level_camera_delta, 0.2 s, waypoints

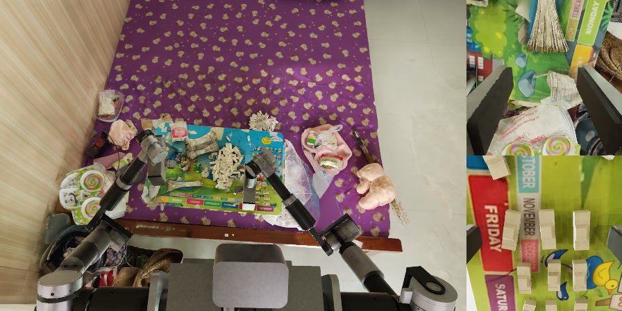R 72 1270 387, 0 100 -1, 6 1 100, 75. L -248 1152 442, 1 100 0, 7 0 -100, 36. Camera 1293, 1 91 41, 100 -1 0

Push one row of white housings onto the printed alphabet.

R500506501500500500498 L500500500500500500499
